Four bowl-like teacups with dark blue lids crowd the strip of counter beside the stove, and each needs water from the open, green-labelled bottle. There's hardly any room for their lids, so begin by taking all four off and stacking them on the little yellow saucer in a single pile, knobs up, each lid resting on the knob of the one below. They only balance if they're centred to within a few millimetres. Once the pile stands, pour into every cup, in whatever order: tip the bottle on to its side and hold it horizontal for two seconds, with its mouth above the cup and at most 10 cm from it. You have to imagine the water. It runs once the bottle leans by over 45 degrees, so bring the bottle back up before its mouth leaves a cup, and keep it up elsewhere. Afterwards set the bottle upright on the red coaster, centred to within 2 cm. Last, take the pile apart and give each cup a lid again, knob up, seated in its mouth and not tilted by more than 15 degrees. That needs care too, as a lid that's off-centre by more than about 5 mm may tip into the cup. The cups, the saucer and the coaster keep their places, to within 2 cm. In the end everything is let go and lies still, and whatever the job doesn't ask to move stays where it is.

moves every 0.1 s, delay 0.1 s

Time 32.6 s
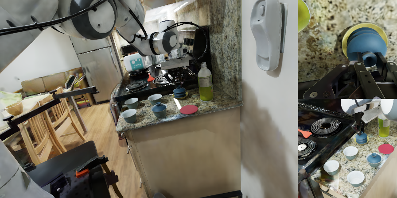C522 R528581465502599510402500520027e462479363

R500500500500500500523
R500500500500500500515
R500500500500500500506
hold
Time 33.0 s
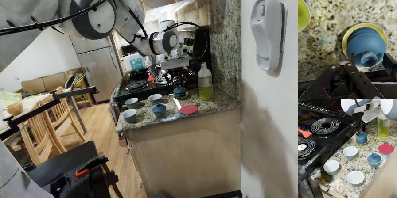C522 R528581465502599510402500520050e462479363

R500497500
R500494500
R496487498
R491479495
R475475484
R458474473
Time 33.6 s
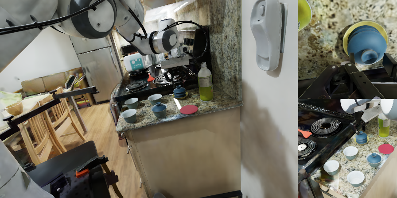C522 R528579465503599511402501520050e461476362

R439477453
R425480434
R423486414498502502500
R423493399498502502500
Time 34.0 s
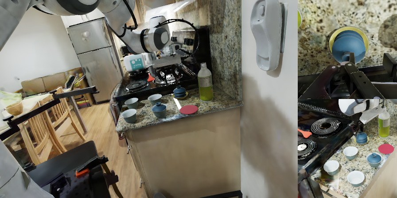C522 R516573459504599514402502519050e457461356

R430505393497502503500
R437516394496502503500
R451519413497502502500
R463517433
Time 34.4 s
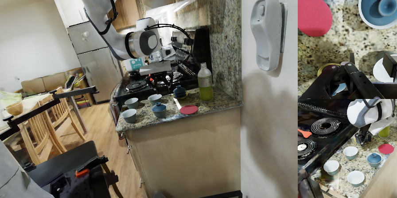C522 R502577435503599512402501519050e452446346

R474512455
R482509470
R488504480
R491501485
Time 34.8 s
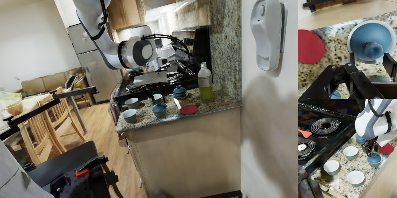C522 R497582426502599512402500520050e451442343

R493498488
R493497489
R493496490
R493496490
R494496490
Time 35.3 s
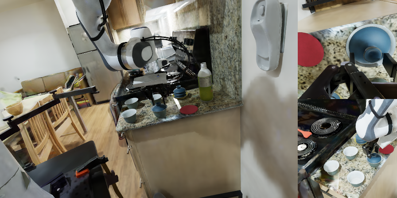C522 R497583425502599512402500520050e450442342

R494496490
R496496492
R498497495
R500498498
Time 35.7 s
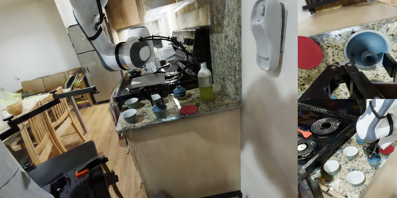C522 R495582423502599511402500520050e449441342

hold
R500501502
R500502503
R500502503
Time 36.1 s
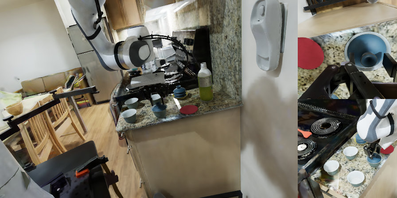C522 R496581422503599511402501520050e449440341

R500502503
R500502502
R500502502
R501502502
R501502502
R501502501500500501460
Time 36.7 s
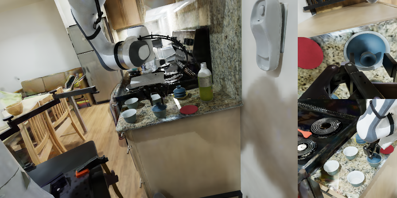C522 R495581423503599511402501520050e449440341

R502502501500500501460
R502501502500500500460
R502501502500500500463
R502500502500500500472
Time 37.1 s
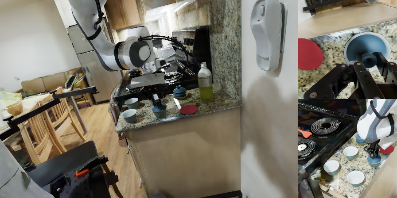C522 R495581423502599511402500521027e449440341

R501500502500500500473
R501497501500500500473
R500494501500499500473
R502485503
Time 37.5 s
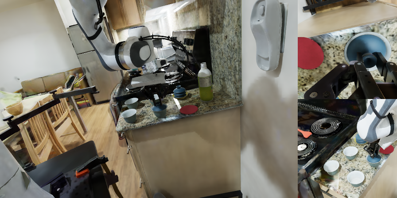C522 R496581423503599511402500521027e449440341

R503477504
R514471516
R523466526
R537466544
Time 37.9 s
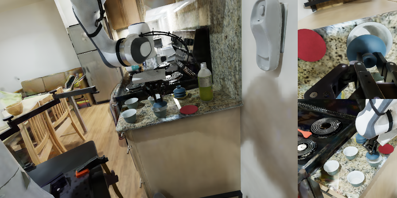C522 R499576428504599512402501521027e450441342

R546470559
R553481571499499503490
R556492578499499503490
R553506575499499504490
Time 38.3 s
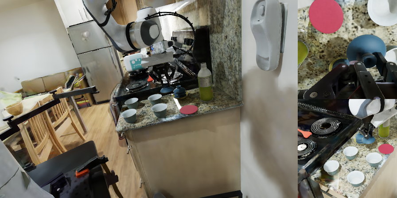C522 R514565444505599512402502521027e454449347

R551516570499499503490
R539524555499499503490
R529528543
R517522528
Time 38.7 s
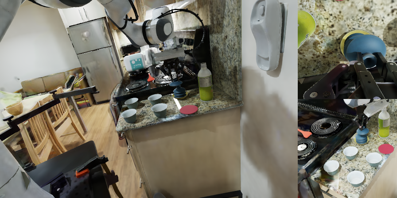C522 R526570460503599512403500523027e460465357

R509514518
R504504511
R501497507499497500490
R499494504498497500490
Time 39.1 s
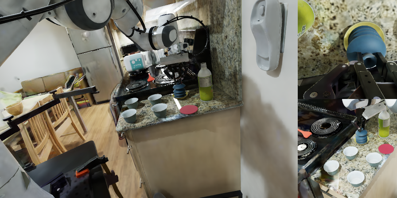C522 R529575464502599513403499523027e462474361

R497494503498497500490
R496496502498497500490
R496497502
R497499501
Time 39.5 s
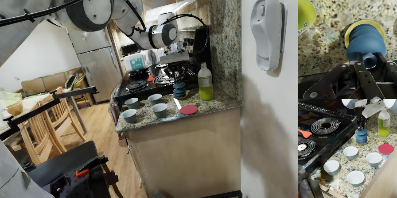C522 R528574464503599511402500521027e462475362

hold
hold
hold
hold
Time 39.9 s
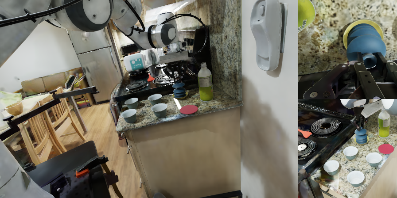C522 R528574464502599511402500520027e461475362

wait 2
R499503500
R499506499
R499509499
R499510499
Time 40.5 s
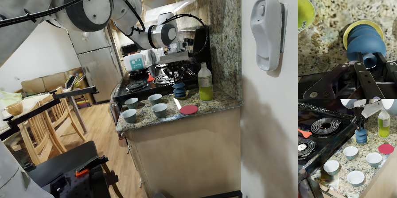C522 R528575464502599511402500520027e461475362

R500509499
R501507500
R501504501
R502502501
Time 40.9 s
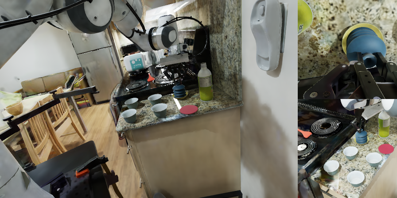C522 R527577464501600510402499520027e461476363

R502501502
R502501502
R502501502
R502501502
R501501501
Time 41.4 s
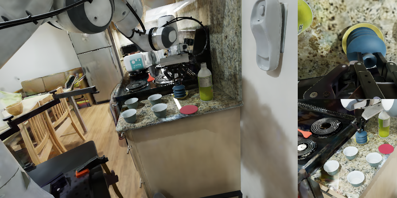C522 R528577464501599510402499520027e462476363

hold
hold
hold
R499500498
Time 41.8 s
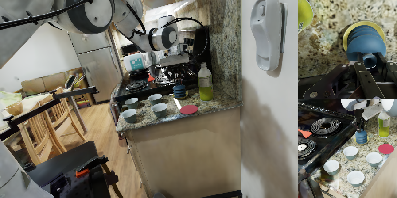C522 R528577464502599511402500520027e462476363

R499500498
hold
hold
R500499498500500500524
R500499498500500500524
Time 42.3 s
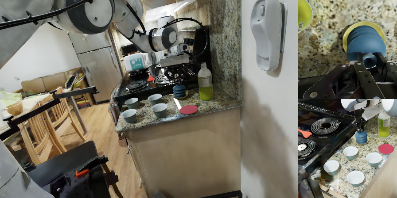C522 R528577464502599511402500520027e462476363

R499499498500500500524
R499499499500500500515
R499498500500500500506
R499497500
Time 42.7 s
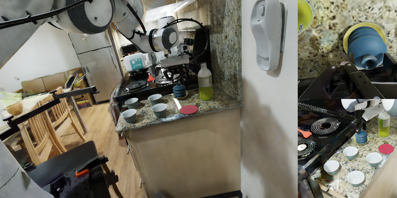C522 R528578464502599511402500520050e462476362

R499495500
R499493500
R499487500500501501500
R499481499500502502500
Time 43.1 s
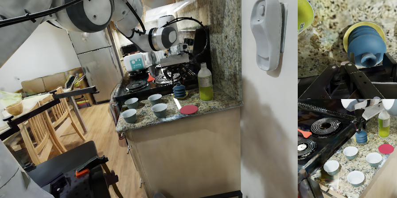C522 R528576464503599512402500520050e462475362

R497478497501506505500
R495476494502509508500
R493476490503515512538
R492477487504518515538
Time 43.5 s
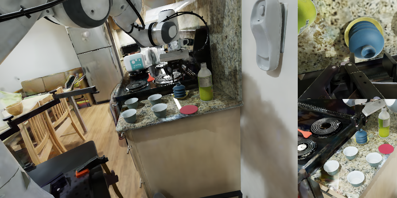C522 R529569464500599515403496526053e462472360

R491479484505523518536
R490480482506527520527
R489483480506531523518
R488484478507534526509
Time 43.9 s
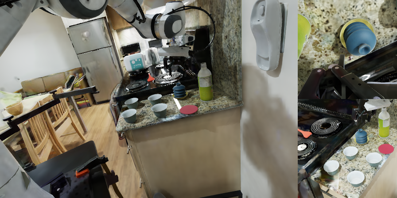C522 R529563460488596524415478547088e464467354

R488486478507536527500
R488487477507538528500
R490489478507539528500
R491490478507540527500
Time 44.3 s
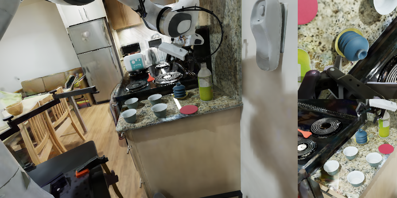C522 R527560453474589538445454570089e467462345

R493491478507540527500
R494492478506539527500
R496492478506539528500
R498493478506539528500
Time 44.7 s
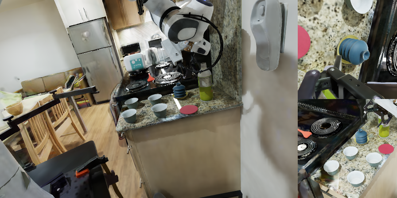C522 R527558446470578555489440579089e468456336

R501494479506539528500
R503494479505539528500
R506495480505539528500
R508494482506539529500
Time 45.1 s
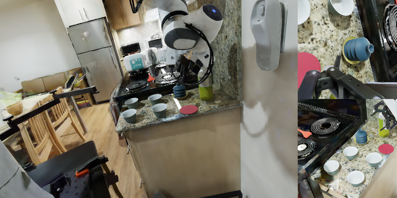C522 R528558439475566571535438570089e468453328

R511495484507539529500
R513495485507539529500
R516496486508538529500
R518495488508538529500
